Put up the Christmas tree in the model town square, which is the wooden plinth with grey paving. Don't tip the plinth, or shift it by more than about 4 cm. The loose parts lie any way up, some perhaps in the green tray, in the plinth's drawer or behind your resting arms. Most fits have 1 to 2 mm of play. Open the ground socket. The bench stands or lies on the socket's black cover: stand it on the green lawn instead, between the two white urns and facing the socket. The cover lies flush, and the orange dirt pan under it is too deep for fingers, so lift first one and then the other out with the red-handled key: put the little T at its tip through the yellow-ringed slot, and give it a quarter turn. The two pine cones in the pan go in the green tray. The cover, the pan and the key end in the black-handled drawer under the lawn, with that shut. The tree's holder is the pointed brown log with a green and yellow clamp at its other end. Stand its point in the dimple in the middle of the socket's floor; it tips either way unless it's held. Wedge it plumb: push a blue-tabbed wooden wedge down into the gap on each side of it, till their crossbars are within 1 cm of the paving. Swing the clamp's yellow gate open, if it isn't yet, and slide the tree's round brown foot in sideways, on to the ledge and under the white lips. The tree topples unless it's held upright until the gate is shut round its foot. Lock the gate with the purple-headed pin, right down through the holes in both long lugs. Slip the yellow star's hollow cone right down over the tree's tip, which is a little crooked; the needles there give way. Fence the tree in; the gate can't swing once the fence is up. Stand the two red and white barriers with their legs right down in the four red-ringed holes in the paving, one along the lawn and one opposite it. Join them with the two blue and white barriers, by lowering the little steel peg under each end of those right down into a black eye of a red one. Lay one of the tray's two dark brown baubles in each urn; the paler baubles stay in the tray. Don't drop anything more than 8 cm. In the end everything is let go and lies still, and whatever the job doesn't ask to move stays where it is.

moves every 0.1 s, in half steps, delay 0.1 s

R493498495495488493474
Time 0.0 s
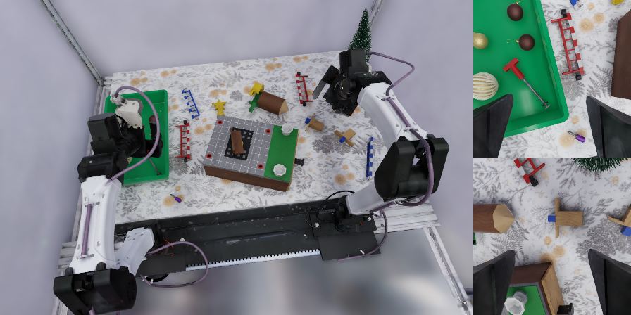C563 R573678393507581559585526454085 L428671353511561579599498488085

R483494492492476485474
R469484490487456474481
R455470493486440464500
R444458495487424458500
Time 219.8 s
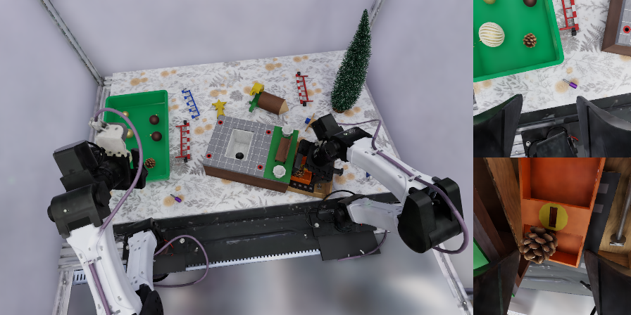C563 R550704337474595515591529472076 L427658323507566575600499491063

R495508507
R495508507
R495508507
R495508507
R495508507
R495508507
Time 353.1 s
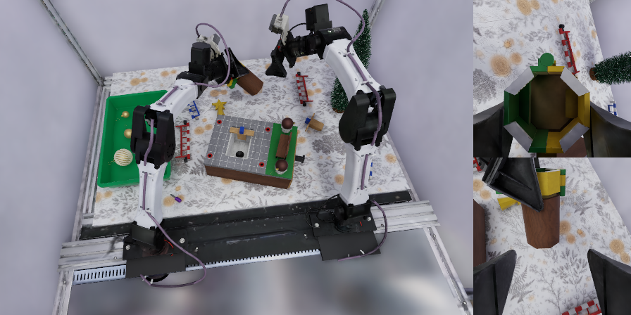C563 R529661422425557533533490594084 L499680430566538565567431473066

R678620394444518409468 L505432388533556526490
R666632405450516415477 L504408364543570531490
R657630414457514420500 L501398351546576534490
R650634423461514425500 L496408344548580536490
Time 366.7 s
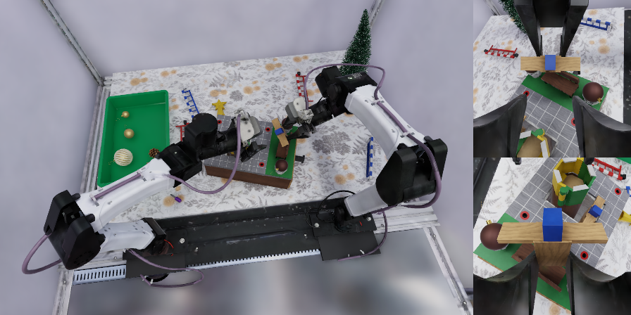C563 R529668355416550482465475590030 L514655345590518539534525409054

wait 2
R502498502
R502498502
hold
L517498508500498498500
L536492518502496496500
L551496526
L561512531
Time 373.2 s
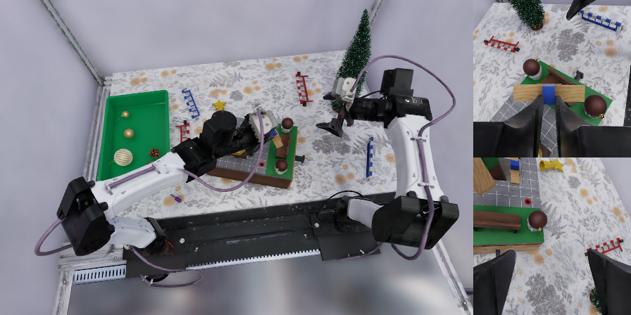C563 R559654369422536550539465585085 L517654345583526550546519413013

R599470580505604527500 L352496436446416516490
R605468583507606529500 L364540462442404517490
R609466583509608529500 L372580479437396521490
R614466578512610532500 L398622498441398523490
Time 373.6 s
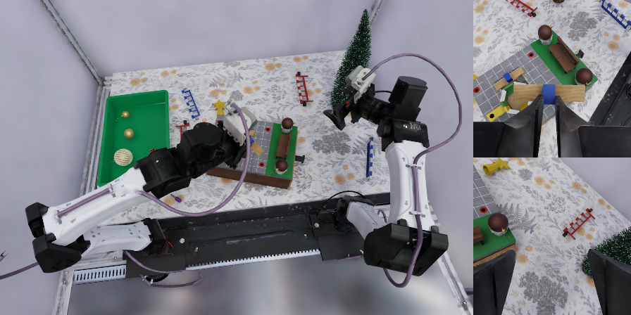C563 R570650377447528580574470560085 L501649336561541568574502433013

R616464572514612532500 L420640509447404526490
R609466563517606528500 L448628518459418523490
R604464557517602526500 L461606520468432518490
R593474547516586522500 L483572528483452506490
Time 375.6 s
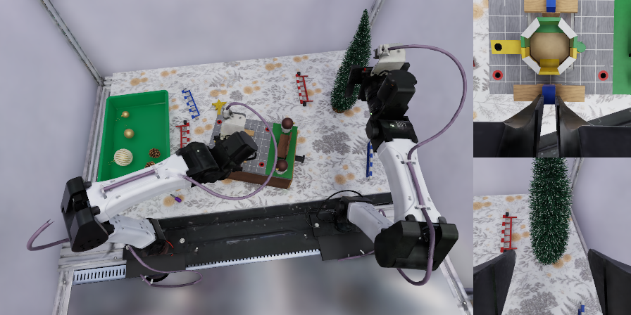C563 R591643390513515598598485489085 L493675342516567572598500479013

R498506498
R498506498
R500506498
R500506498
R500506498 L508496515502502498490
R500506498 L516492532505504495490
R500506498 L521492545505504495490
R500506498 L524490549504506496490
R500506498 L527488543505508495490
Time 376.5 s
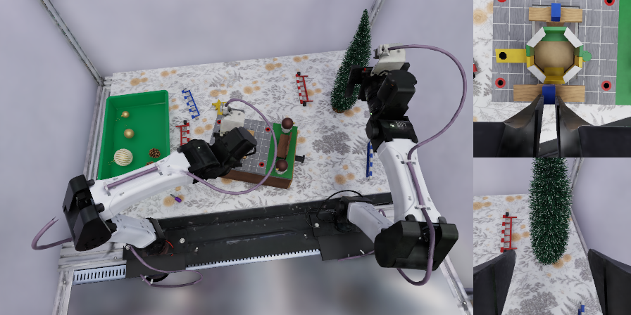C563 R591643390513515598598485489085 L492676348513566574598500482013

R500506498 L531482542505508495490
R500506498 L528488534503508492490
R500506498 L527494525501508494490
R500506500 L526498515501508492490
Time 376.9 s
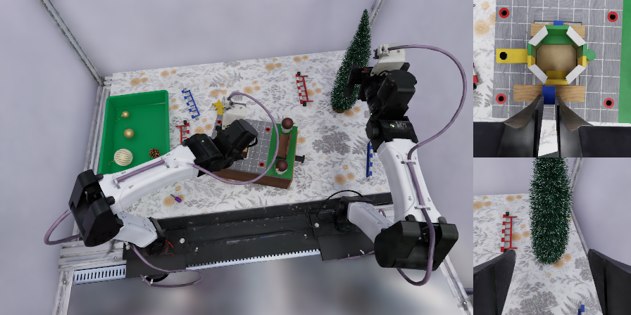C563 R591644390512515598598485490085 L493677353512565575599501483013

R500504500 L525500509503508492490
L525504509503508490490
L523510511503506492490
L523512511509506491490
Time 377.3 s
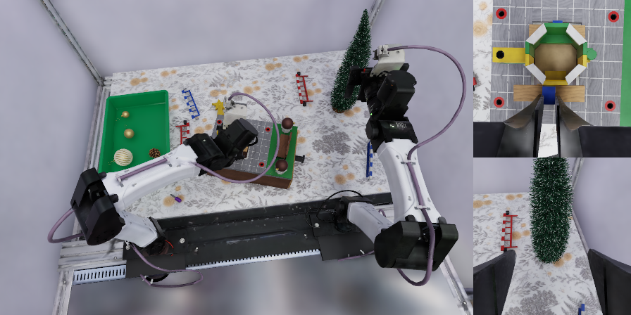C563 R591644390512516598598485490085 L494679353513566574598501482013

L523510511517504490490
L521514507519504490490
L518512502519504490490
L516506502515504492490
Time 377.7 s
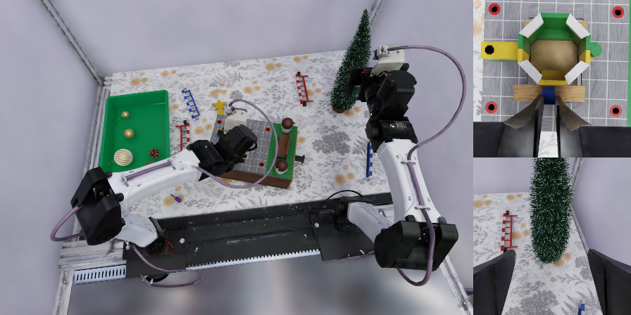C563 R591644390512516598598485490085 L494685353514563577598501481013

L514506502511504491490
L514502502509504493490
L514504500507504493490
L514506500505504493490
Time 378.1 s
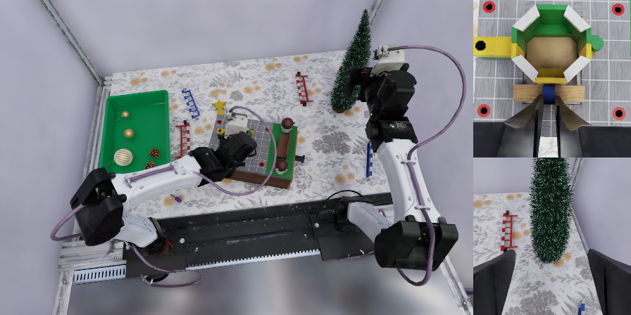C563 R591644390512516598598485490085 L495687353515560579598500481013

L514508502503504494490
L512514499503504494490
L512520499
L508522497500504498490
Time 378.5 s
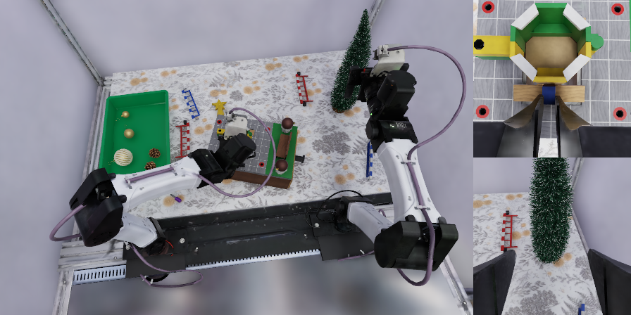C563 R591644390512516598598485490085 L495687353516558580598500480013

L505524495496504502490
L505512495494504501490
L505502495494504501490
L505504495494504501490
L505504495494504501490
L505504495494504501490
L505504495494504501490
L505504495494504501490
L505504495496504502490
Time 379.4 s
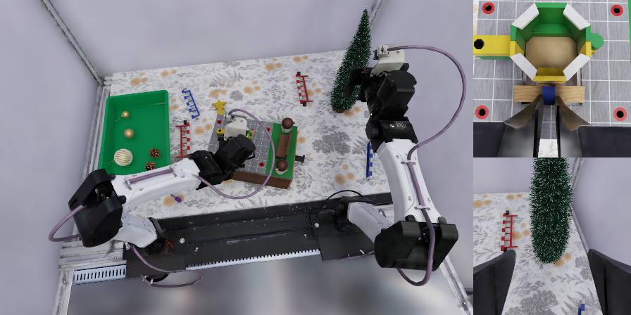C563 R591644390512516598598485490085 L495687353516558580598500480013

L505504495
L505504495
L505504495
L502502496
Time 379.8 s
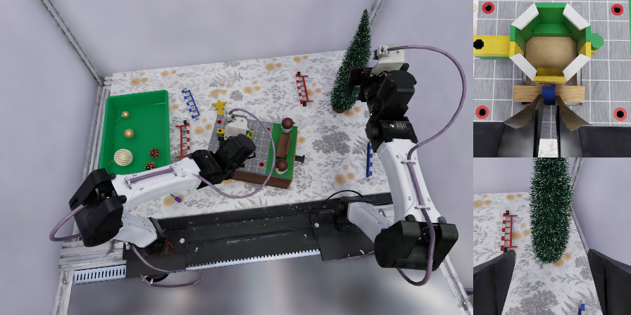C563 R591644390512516598598485490085 L495687353516558580598500480013

L502502496
L502502496
L504502496
L502502496
L502502496
L502502496
L502502496
L502502496
L502502496
L498502496498500502517
L494504497500498502517
L491492489500498502516
L487476488504494502500
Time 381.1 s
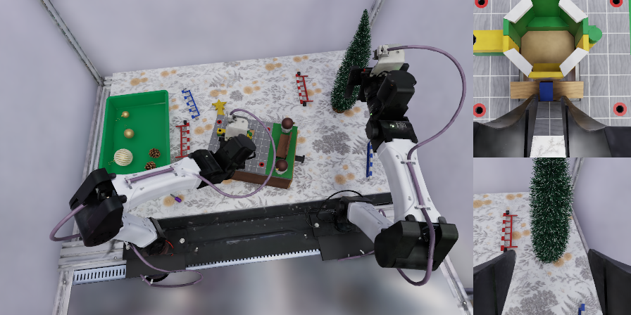C563 R591644390512516598598485490085 L495689352517561577598500478029

L481452474504494502500
L479428459506494501500
L490396481509520511500
L495380505509544523500
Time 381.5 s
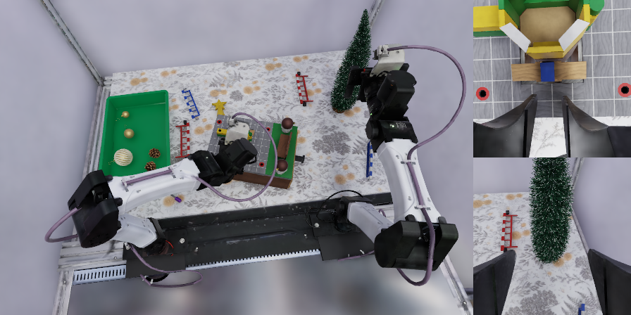C563 R591644390512516598598485490085 L494686345517566573596504473029

L496384532508562537500
L493400541504572549500
L491418541504578555500
L495436540503584559500
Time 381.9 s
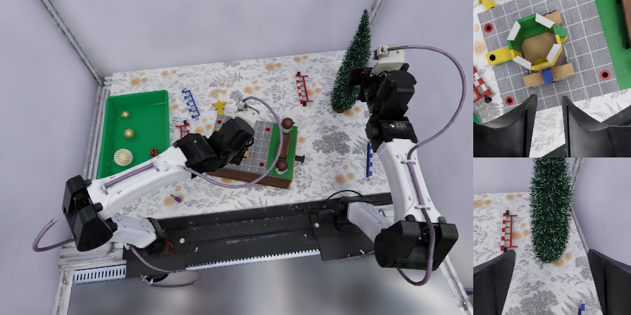C563 R591644390512516598598485490085 L496669349529569566582517445029

L494460536501586559470
L494472538503588559470
L492496535501592559480
L490514531501596561500
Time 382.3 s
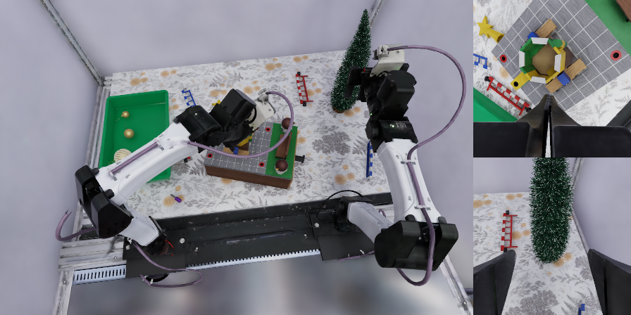C563 R591644390512516598598485490085 L496665354534580549546532417000

L492524533501590557500
L496524538502584551500
L499516540505570539500
L501510540507558529500
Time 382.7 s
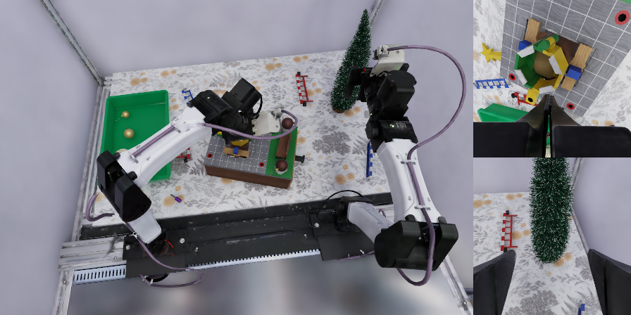C563 R591644390512516598598485490085 L496671357529591531500532405000

L507516541514538516500
L515522546520524504500
L511528540518512500500
L504536533514504500500
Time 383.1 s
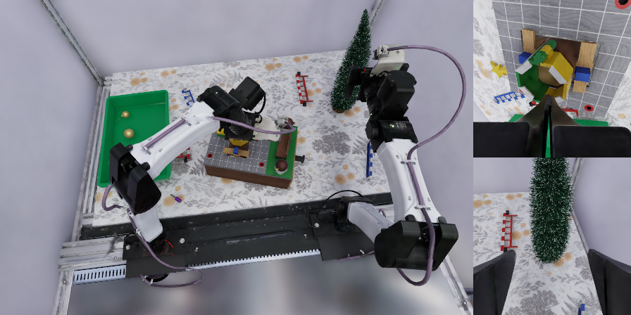C563 R591644390512516598598485490085 L497676360527592527482532407000

L497522512506486497500
L493512495501470494500
L492502485497456490500
L489500475491446489500
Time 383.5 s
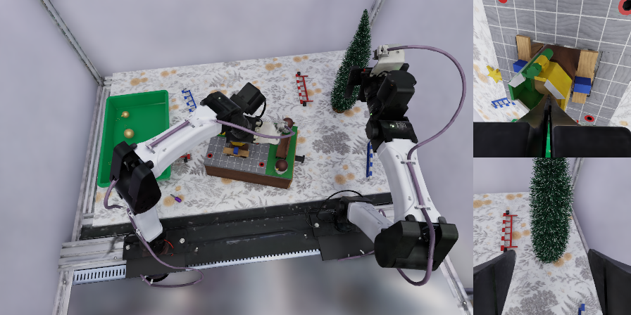C563 R591644390512516598598485490085 L498680360528592527488531406000

L488500468486432486500
L493498461482422482500
L499498458478416479500
L505496456476414479500
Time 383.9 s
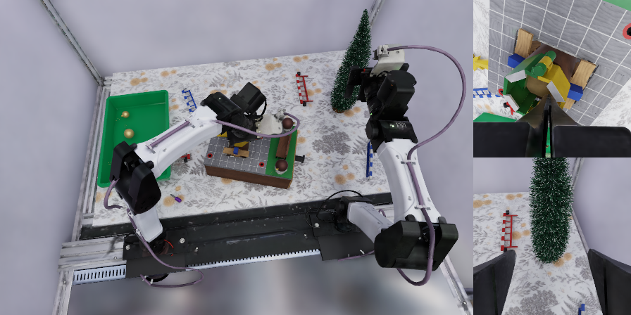C563 R591644390512516598598485490085 L499680358528591530520525405000

L509494459475414477500
L515494461475414477500
L516496470473412477500
L517500478473410475500
